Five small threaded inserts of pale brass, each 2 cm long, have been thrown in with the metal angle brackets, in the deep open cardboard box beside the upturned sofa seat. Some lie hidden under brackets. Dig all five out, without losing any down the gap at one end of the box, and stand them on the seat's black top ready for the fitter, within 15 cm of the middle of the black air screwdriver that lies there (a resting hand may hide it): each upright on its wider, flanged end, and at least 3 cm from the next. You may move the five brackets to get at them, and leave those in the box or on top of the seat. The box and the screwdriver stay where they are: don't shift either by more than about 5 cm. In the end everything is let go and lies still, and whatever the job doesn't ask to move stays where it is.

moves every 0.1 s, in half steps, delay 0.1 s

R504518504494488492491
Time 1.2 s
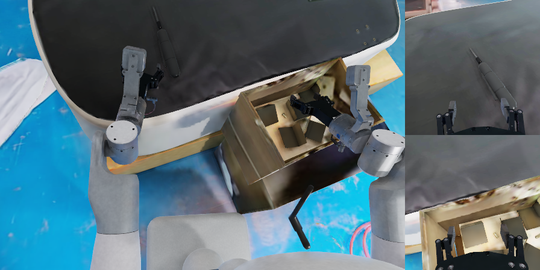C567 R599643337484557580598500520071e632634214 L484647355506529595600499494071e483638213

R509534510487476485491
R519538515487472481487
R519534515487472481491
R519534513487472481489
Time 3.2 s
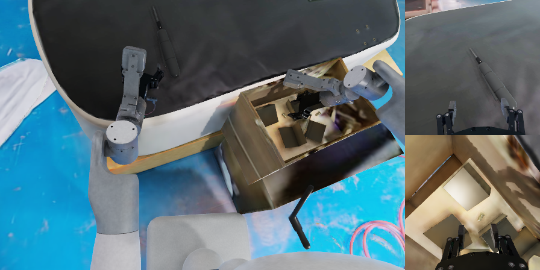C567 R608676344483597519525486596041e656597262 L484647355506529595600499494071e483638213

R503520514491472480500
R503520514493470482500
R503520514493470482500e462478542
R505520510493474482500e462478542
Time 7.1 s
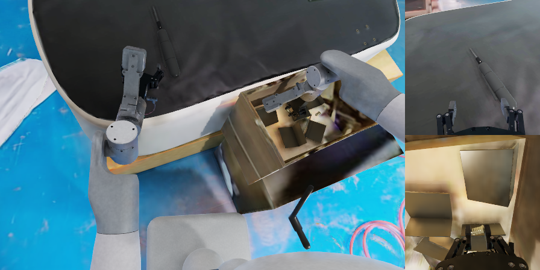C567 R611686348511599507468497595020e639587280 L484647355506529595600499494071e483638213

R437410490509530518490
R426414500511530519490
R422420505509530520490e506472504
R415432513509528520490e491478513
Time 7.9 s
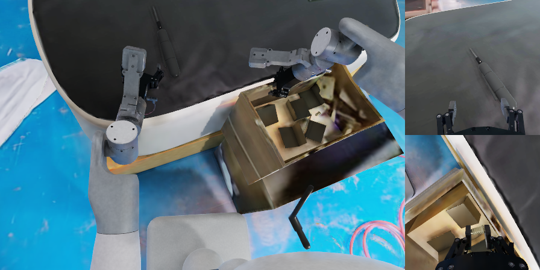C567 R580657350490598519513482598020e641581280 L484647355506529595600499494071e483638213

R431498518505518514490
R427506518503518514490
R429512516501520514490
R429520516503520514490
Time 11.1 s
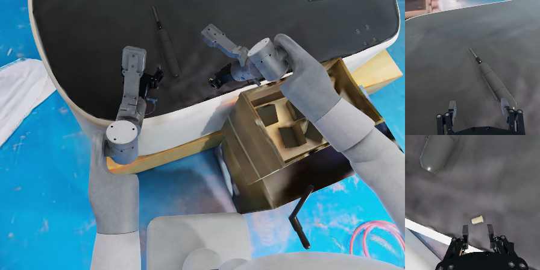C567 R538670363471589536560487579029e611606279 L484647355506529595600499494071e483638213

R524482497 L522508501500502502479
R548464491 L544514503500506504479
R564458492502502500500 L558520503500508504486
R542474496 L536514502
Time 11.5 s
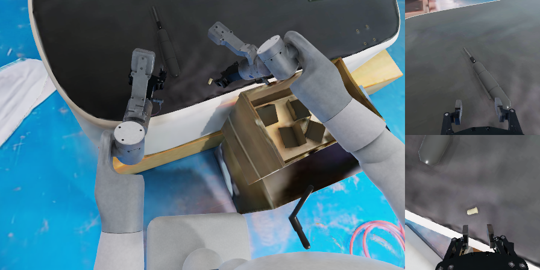C567 R544665362471588537560487579029e617605279 L490649355508529595600501491051e484638213

R544482491500502502494 L538514504500504502488
R553476483500502502494 L546516505500506504488e494498506
R569472486 L558518505500508502492e493498510
R543484489500502500500e546486491 L534512504
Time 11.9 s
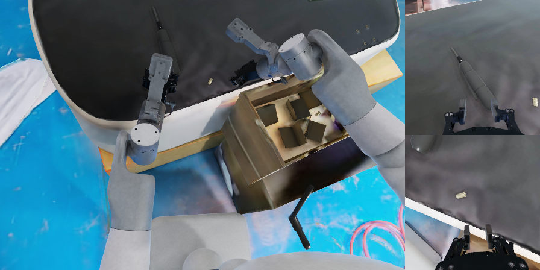C567 R554659360471588538561486578024e627605277 L499652356511529595599503488039e485638214

R547492489502506500500 L536512504500504504494
R561488486504506500500 L547516507500506504494
R573490482502506500500 L558520507500508504500
R549498487e543486483 L534512506
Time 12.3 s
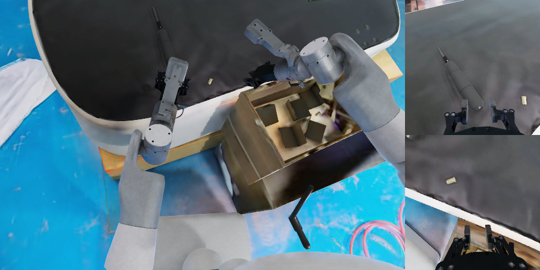C567 R564655357472587540563485576023e637603273 L507655356514529595598506484034e485638216

R549504487500506498500e541486482 L534512506500504502500e491498513
R563504488502508498500 L541516508500506504500e489498519
R575508486502510498500 L548520507500510506500
R547512487502506498500 L530512506500506504500
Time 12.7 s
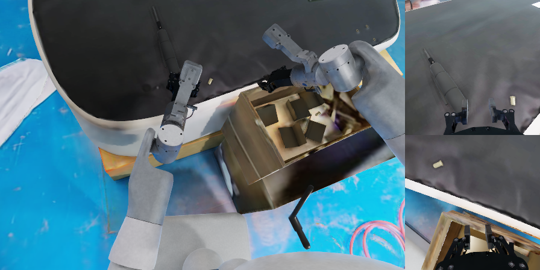C567 R576655355475587542567484573023e645602268 L515658358517529594598508480033e485638218

R545520487502508498500 L522508505
R555526487502512498500 L522508505500504502500
R571534484500516498500e538496464 L526510504e493498514
R543524487500510498500e529488480 L516506503e489496513
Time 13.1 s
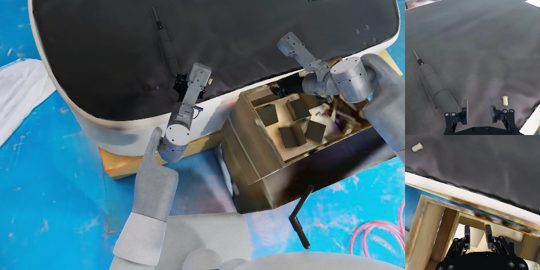C567 R586658353479586546572482567023e651603262 L520660359519530593597509477033e486638220

R548528493500512494500 L510506503500502502500
R550534493502516496500 L512506503500504502500
R559546489500518496500 L514506505
R551548487498518496500 L518510505500504502500
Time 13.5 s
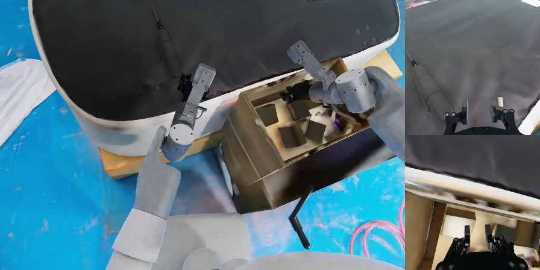C567 R597664352487586549577478559023e655603257 L523661359521530593596510475033e485637222

R550546493500518494500e507504486 L522512505500506504500
R536540494500514496500e506496494 L524512507500506504500
R532528498500512496500 L524510507
R524522503500512496500 L524510507500506502495e491494519
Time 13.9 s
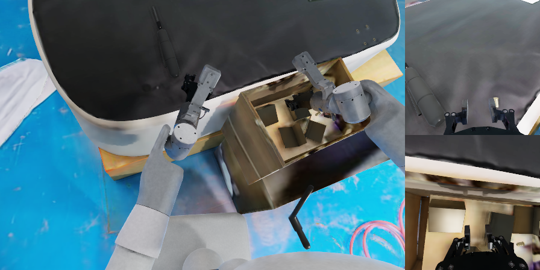C567 R606671351496587550583475550023e656605254 L527664360523530592595512472033e485637225

R520528499498510496500 L522512507500506502495e487494521
R518530497498510498500e498500504 L517514509502506504500
R522528499498512498500e500496504 L521514509500506502500
R526524502500512494500 L521514509500506502500
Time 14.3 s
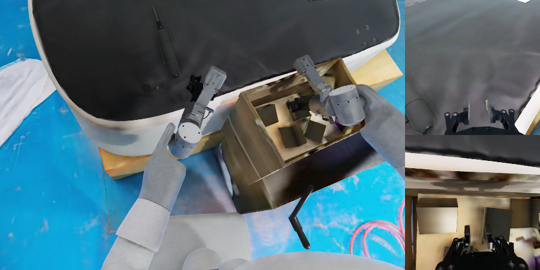C567 R610676351501587549586474544023e655606254 L531666362526530592594514468029e484636228

R522522505500512496500 L523512509500506502500
R514526499498510498500 L518516507500506504500
R514524501500510498500 L516510507500506502500e491494519
R508520500500508498500e497494510 L514508505500506502500e489494517
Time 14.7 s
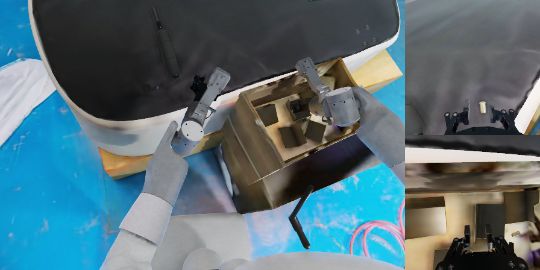C567 R615680352508587549588471537023e654607255 L535669363530531590592515465029e485636231

R504514498e503486512 L504504504
R510504505500504496500 L504506504
R512506507500506498500 L504508504500502502500
R506512502500506500500 L508508506500504502500
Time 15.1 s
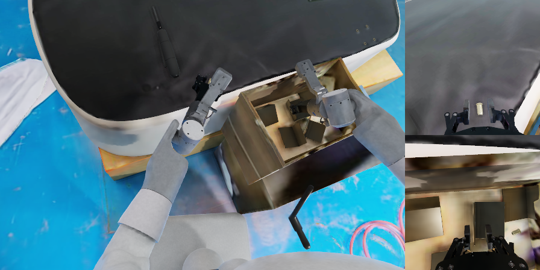C567 R617683352512587548589469533023e653607256 L536670364531531590591516463029e484635233

R508512502500506498500 L510508505
R506512500e499492510 L508504504500504500500
R502508498e502490508 L506502500e490496509
R504498504 L502500500
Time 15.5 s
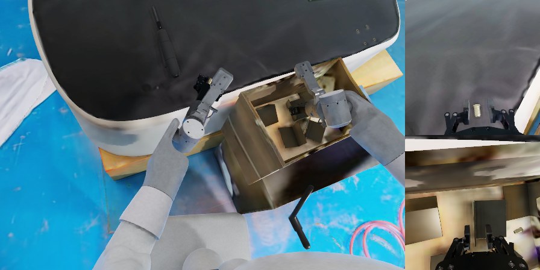C567 R618685352514587547590469531023e652607257 L538671365533531589591516461029e484634235

R502498504
hold
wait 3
R498520502500502500500 L496514506502494500500
R498538504 L495530512502490498500
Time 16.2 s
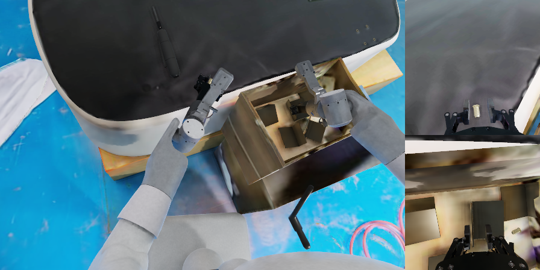C567 R618685353514587548590468530023e652606257 L537672365532531590591517461029e484634235

R498544500 L501532510500492498500
R498540500 L501524510500492498500
R500530500498502502500 L500516508
R500522500 L502512506e497494514
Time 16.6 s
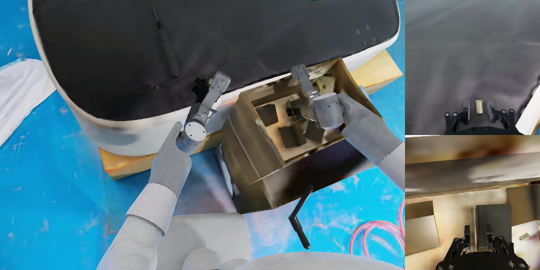C567 R618692354514587548590469530023e649608259 L536678367527530591593516467029e488634237

R502514500500500500476 L500506504500500500472e491494513
R500508498500500498476 L500504502500502502472
R498504498500500500487 L500504500500502500484
R500504496 L500502500500500500491
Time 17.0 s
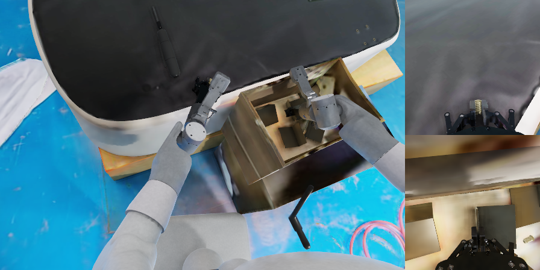C567 R618694354514587548590469529003e649609259 L537679368527530591593516467010e487633239

R500482496 L502492496500500500491
R500462496 L502482494500500500491
R484452499498500508498 L504476494
R474458498497500512498e514478507 L502478494
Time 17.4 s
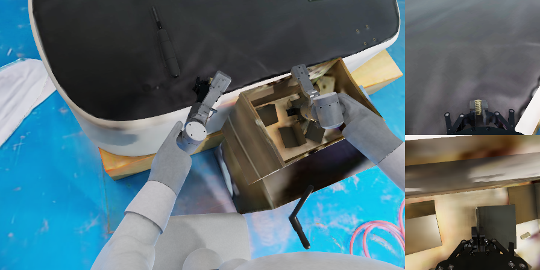C567 R617690353513587547591471530003e650608258 L537677367528530591593516467010e486633238

R478470499497500510498e511478509 L502484496
R482480501497500512498 L500488496
R478486497495500516498 L500488496e484496501
R480490495497500514498 L500488496e482496503
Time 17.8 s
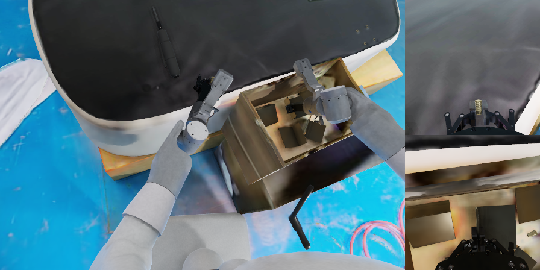C567 R612686352504590543593481530003e652605259 L537674366527530591593516467010e485634237

R484490497497500512498 L504486498
R492496498498500508498 L504490500
R496500496498500508498 L502490498
R494502492497500512498e512484499 L502488498
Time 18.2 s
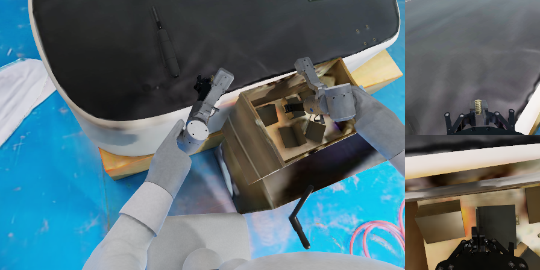C567 R609685351497591542594489531003e653604259 L537672366527530591593516467010e483633237

R493504488495500514498e514484499 L504488496
R498500494497502512498 L502490496
R500500498498502508498 L502492496
L500496498
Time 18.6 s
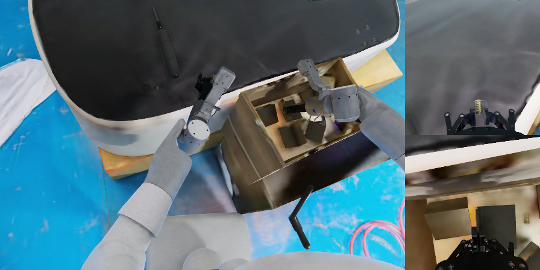C567 R607685349489591539595499531003e655602258 L537670365528529591593516467010e482633237

hold
hold
hold
R500510500 L486494501493508512491
R500520500 L472486502487516523491
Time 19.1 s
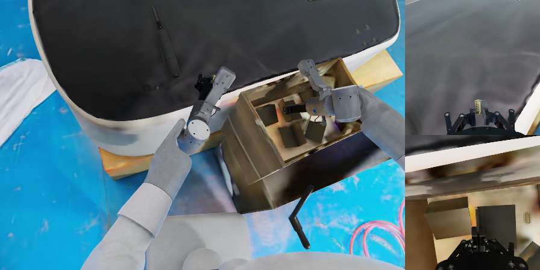C567 R607686349488591539595499531003e655602258 L537670365528532591592517466010e481633237

R498528498 L464474508490518529491
R498528498 L468476506490520529491
R496526498 L468476506492520529491
R496526498 L464476506492518531491
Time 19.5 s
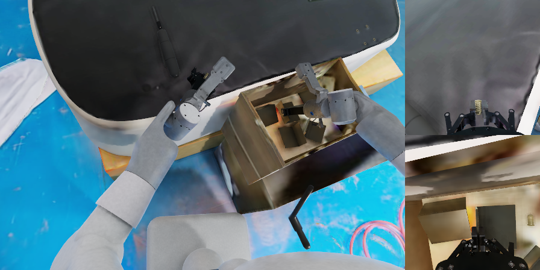C567 R607691349488591539595499531003e654603258 L530667365532546583582530452010e471628242

R496522498 L464478506492520531491
R498516498 L464478508492520531491
R496506498500500502518 L460480508492518531491
R496502498500500502518 L462480508492520531491
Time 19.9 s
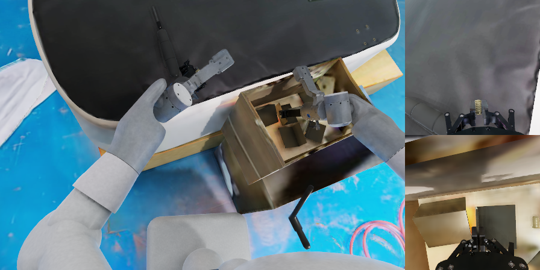C567 R607694349488591539595499531004e653605259 L523664366531559575567542439010e462619248

R498498498498500500514 L460482508492520533491
R498496498 L456484509494518532491
R498482502 L456486509494518530491
R496468502 L454488509492518531491
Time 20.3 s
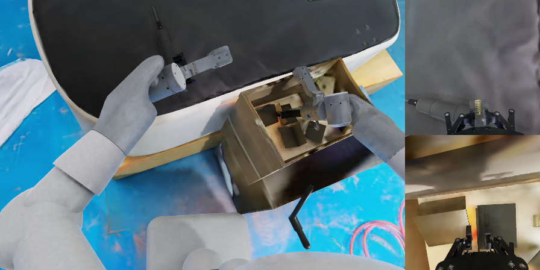C567 R607694349488592538595500530019e653604259 L515662367527570566547551428010e457609255

R506460504502502500500 L457486511492518533491
R512460503 L457488511494518532491
R532462504504510500500 L457490511494520530491
R550464507504520500500 L455492511494518530491
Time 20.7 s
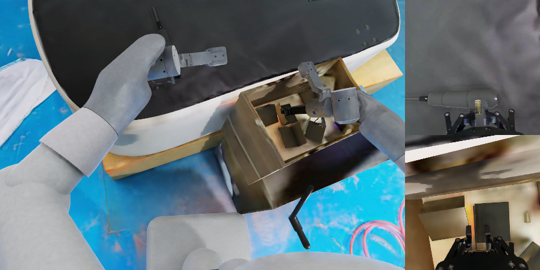C567 R609687349489591539596499528019e655603257 L506660368519579559524554419010e454600261

R556478505504524498505 L455492511494518532491
R552486503504524496505 L458494508494518532491
R542496500504524496500 L461496510494518530491
R538500502504526498500 L463498510492520531491
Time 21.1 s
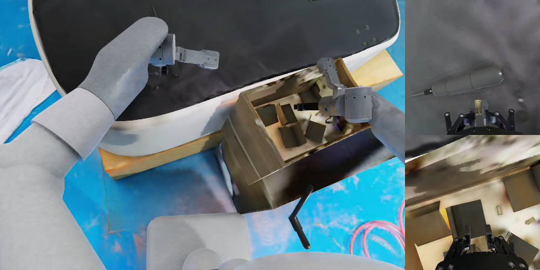C567 R620682351499590544599496511023e658602254 L497659369508585553501553415010e455592266

R530504500504524498500 L461498510494520532491
R526506500504522498500 L463498512494518532491
R520508499502520498500 L465502510494518532491
R518508499502520498500 L467500510496518532491
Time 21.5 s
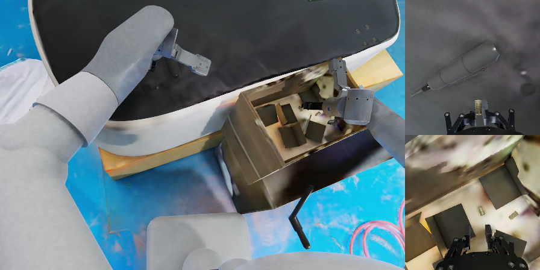C567 R628682352509588546600494493023e658603252 L489660371496588548478546414010e457587270

R516508501504522498500 L466502508494518532491
R516510499504522498500 L467504510494518530491
R516510499502522498500 L467504512496520530491
R516510501502524498500 L467506510496520532491
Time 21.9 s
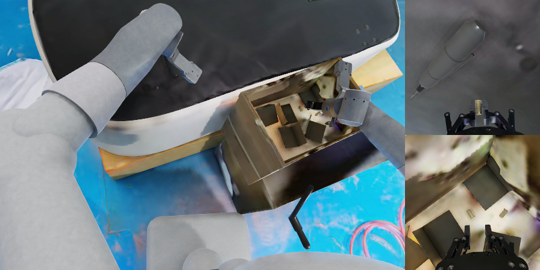C567 R632683352519587546597491477023e656606252 L482660373482587547457536417010e461583273

R514510501504524498500 L469508510498518532491
R514510499504524498500 L471508510498518532491
R516512499502524498500 L471508510498520532491
R516510501502524498500 L473506512498520532491
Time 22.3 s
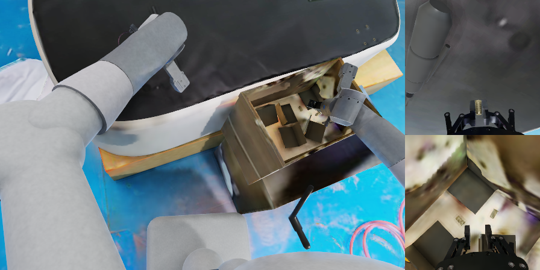C567 R637685352529585545591490460023e653609253 L475662375469582548439522424010e464582275

R514510503504526496500 L477514511500516526491
R512508503504526496500e469522510 L483520511501514522491
R512506503504524496500 L488534509499508512491
R514510501504524498500 L494544508
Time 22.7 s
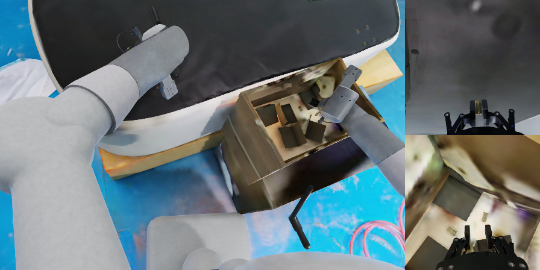C567 R641686353540582540581488443023e648613255 L470665377461576552428511431010e467584276

R514510501502524496500 L498532506
R514506505504526496500 L500520502
R512504507504526496500 L500506502500502502519
R514504505502524496500 L502502500500502502519
